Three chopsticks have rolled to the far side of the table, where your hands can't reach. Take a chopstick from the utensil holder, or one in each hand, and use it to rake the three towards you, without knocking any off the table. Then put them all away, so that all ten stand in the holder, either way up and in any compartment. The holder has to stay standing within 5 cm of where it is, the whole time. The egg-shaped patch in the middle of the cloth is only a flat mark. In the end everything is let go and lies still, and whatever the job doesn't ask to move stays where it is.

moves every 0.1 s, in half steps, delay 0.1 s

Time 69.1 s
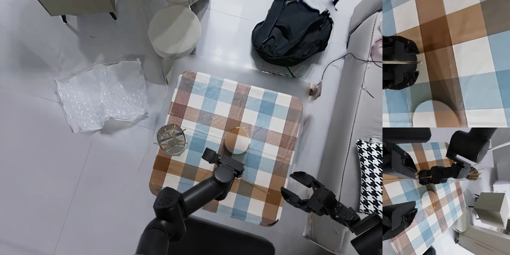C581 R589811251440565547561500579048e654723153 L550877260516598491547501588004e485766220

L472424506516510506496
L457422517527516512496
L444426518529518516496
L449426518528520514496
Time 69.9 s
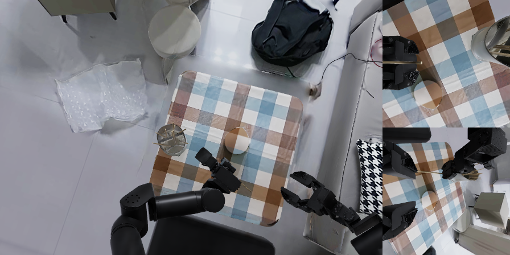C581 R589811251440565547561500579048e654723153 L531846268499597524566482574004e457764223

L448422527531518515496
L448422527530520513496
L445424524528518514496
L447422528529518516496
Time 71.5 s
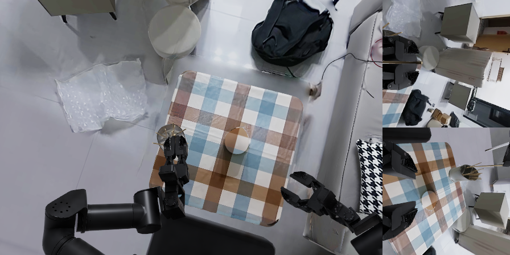C581 R589811251440565547561500579048e654723153 L488790290498543590598482510004e413732219

L472500510515508509496
L469504509512506508496
L476504506509506507496
L485502505507504506496
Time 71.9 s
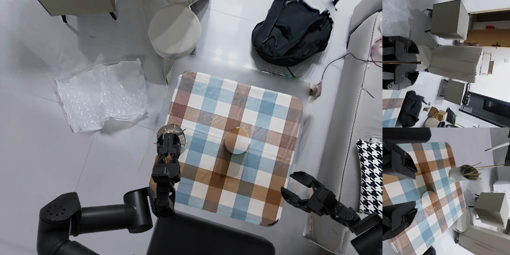C581 R589811251440565547561500579048e654723153 L483789292501534594599487503004e411729217

L488502503506504504496
L488500503505504502496
L486502502506504504496
L486500504506504504496
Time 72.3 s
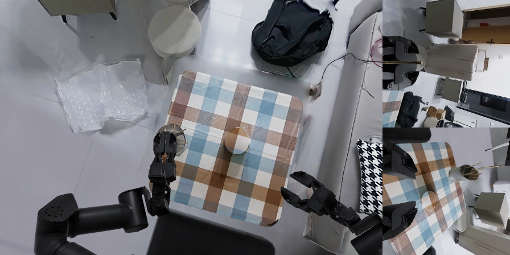C581 R589811251440565547561500579048e654723153 L480789294504528596599490499004e410728216

L486502504506504504496
L490500502e494502487
L495502498e495504489
hold
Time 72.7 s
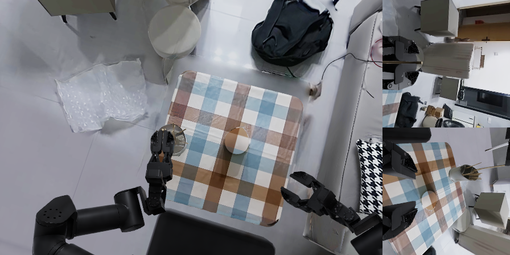C581 R589811251440565547561500579048e654723153 L478789295505526596600492497004e409728215

hold
hold
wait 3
L502520499
L502538499
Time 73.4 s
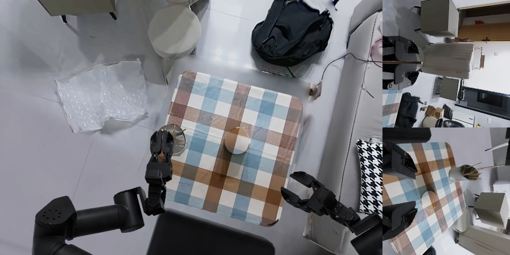C581 R589811251440565547561500579048e654723153 L478790294505526597600492497004e409729214

L501554497
L501562497
L501570497
L503574497
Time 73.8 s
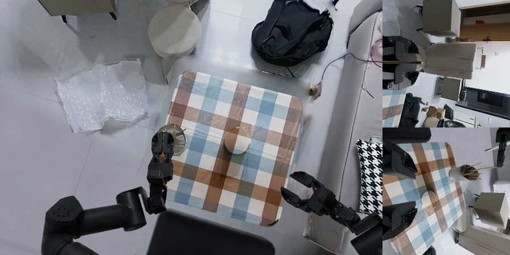C581 R589811251440565547561500579048e654723153 L478802295505525597600492497004e413737214

L501548497
L503548497
L503556501
L503556497
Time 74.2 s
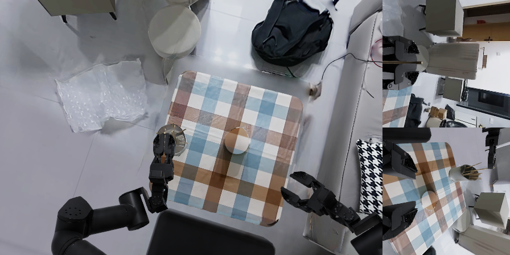C581 R589811251440565547561500579048e654723153 L479811295505525597600492497004e417743214

L501546497e521534482
L502540499e519530483
L499534498
L498524501
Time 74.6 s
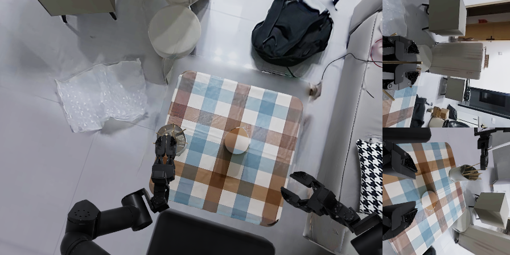C581 R589811251440565547561500579048e654723153 L479821294505526596600492497004e422750211

L500520500
L500516500
L500516500
L498514501
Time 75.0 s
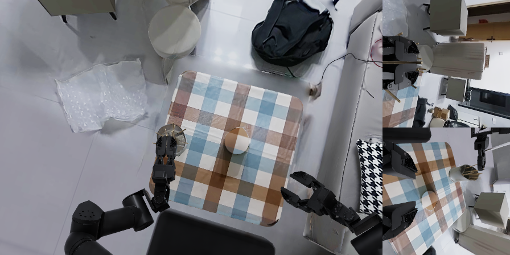C581 R589811251440565547561500579048e654723153 L479825294505526597600492497004e424753211

L500514500
L500514500
L500512500
L500508500500500500514
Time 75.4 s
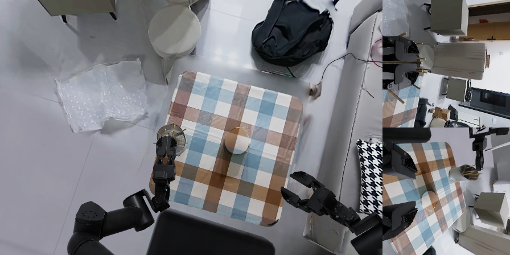C581 R589811251440565547561500579048e654723153 L479827294505526596600492497004e425754210

L500502500499500498513
L500500500499498498511
L498500501500498500505
hold
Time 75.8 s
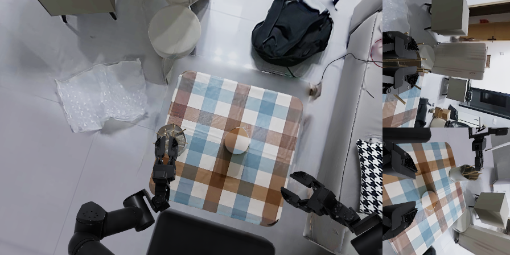C581 R589811251440565547561500579048e654723153 L479828294505526596600492497016e426754210

hold
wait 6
L500478480
L498456460
L497458443
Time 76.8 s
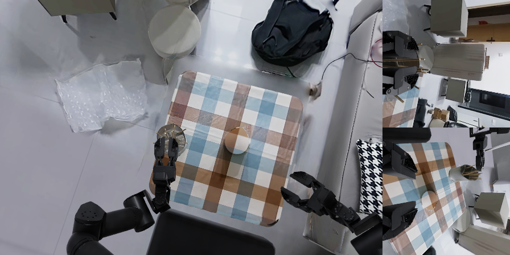C581 R589811251440565547561500579048e654723153 L479823291504525597600492498017e423752210

L495468434
L497472432
L497478432493502499540
L497486438488502498540
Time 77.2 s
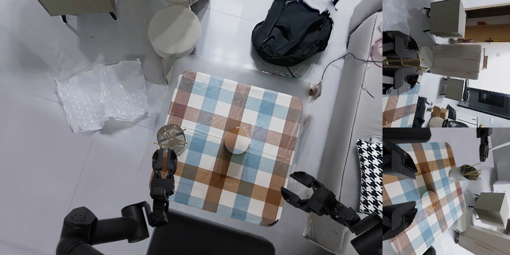C581 R589811251440565547561500579048e654723153 L478816278505526596600491497025e417747207

L497492447487502501532
L496492456490502502514e478480479
L497494469494502501505e485488480
L496496476496500500500
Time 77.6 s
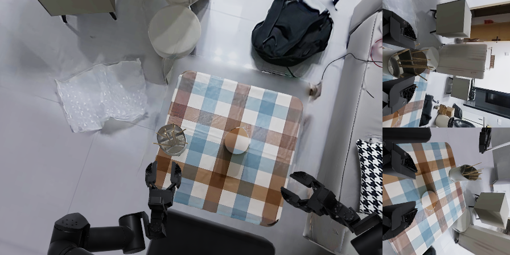C581 R589811251440565547561500579048e654723153 L478814270506532594600492497056e413743205

L498496479494500501500
L499498478494502501500
L498500481
L496500482496500500500
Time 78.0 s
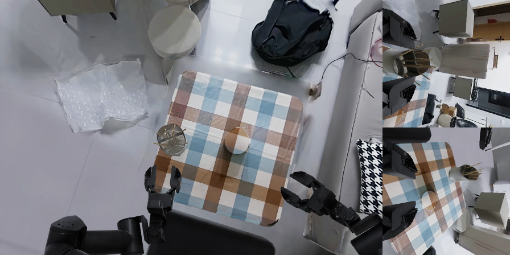C581 R589811251440565547561500579048e654723153 L478813266506535593600491497057e411741204

L497498484494500501500
L497500484
L498500486
L500502489e494496487
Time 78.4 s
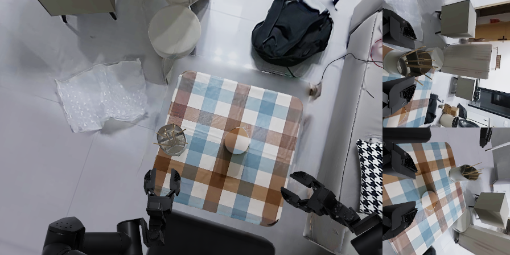C581 R589811251440565547561500579048e654723153 L477812264506537593600491497057e410739204

L499502494e495498489
hold
hold
hold
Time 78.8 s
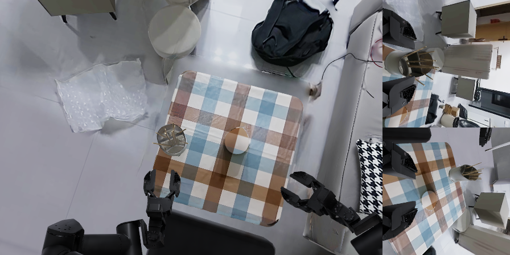C581 R589811251440565547561500579048e654723153 L477813263506538592600492497057e410739202

hold
hold
hold
hold
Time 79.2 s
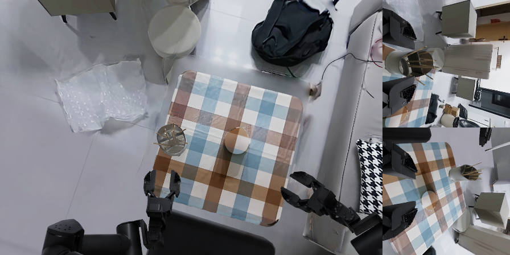C581 R589811251440565547561500579048e654723153 L477813263506538592600492497057e410739202

hold
hold
hold
hold
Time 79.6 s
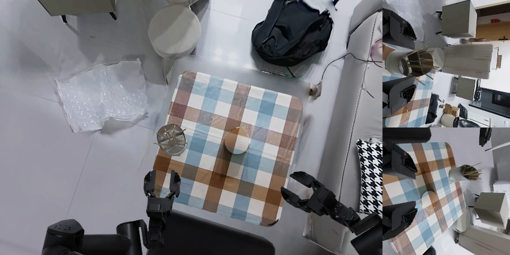C581 R589811251440565547561500579048e654723153 L477813263506538592600492497057e410739202

hold
hold
hold
hold
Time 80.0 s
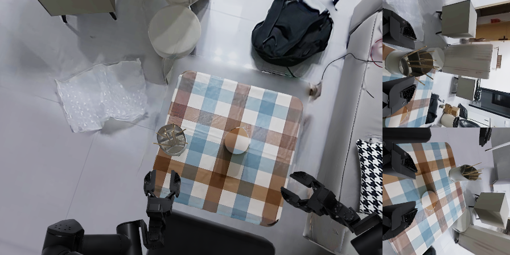C581 R589811251440565547561500579048e654723153 L477813263506538592600492497057e410739202

done
